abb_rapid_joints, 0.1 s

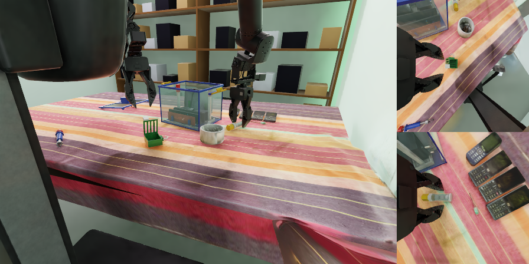R joints 80 -162 -8 -58 160 32 -19, 494 -325 14, 0 -1 -100, -57 -82 0, 46. L joints 83 149 63 -125 32 34 -44, 256 -9 135, -25 -25 -94, -69 72 0, 46. Camera -361 -415 321, 88 28 -38, 31 -95 0
T_ROB_R: MoveAbsJ [79.9,-161.9,-7.8,-57.9,160.3,31.5,-19.4], vmax, fine, tool0;
T_ROB_R: g_MoveTo 46.2;
T_ROB_L: MoveAbsJ [82.6,149.0,63.3,-125.0,32.0,34.2,-44.3], vmax, fine, tool0;
T_ROB_L: g_MoveTo 45.6;

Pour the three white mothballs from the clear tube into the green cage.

T_ROB_R: MoveAbsJ [79.8,-162.1,-7.9,-58.5,160.2,31.0,-19.4], vmax, fine, tool0;
T_ROB_R: g_MoveTo 1.6;
T_ROB_L: g_MoveTo 45.8;
